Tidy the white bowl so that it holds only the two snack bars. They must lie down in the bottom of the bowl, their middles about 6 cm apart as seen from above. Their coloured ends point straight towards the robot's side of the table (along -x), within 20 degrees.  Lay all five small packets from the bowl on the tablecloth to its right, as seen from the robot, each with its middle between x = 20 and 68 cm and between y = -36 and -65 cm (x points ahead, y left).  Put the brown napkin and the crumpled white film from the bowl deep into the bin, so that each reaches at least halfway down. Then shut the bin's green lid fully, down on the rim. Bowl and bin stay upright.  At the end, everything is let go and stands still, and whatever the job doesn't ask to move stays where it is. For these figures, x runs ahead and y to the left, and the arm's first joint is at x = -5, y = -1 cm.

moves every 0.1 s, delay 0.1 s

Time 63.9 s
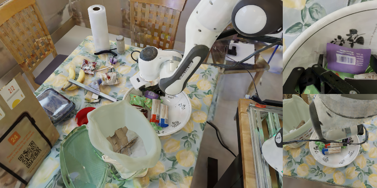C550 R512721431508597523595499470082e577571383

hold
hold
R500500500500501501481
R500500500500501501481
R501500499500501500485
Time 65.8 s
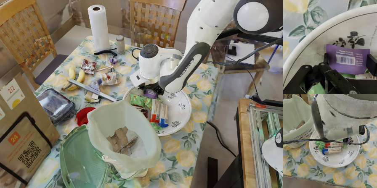C550 R512718433507597523595501468067e578570384

R506485496500498498490
R506491494500497498490
R506493494500497498490
R504493496
R503494498
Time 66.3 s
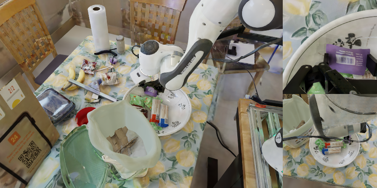C550 R512715433507597523595500469067e580568384

R501495499
R500498499
hold
hold
R499502501
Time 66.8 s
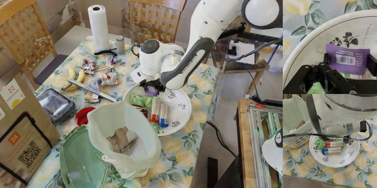C550 R513713432508597523595500470067e581566383

R499501502
R500501503
R500501503
R499501503
R499501502
R498501501
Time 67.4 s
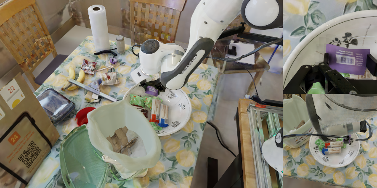C550 R513713432508597523595499470066e581566382

R498501501
R498501501
R498501501
R498501501
R499489509
R501476516500501500490
R504472529500503500490
R508471538500504499490
R510474543500505499490
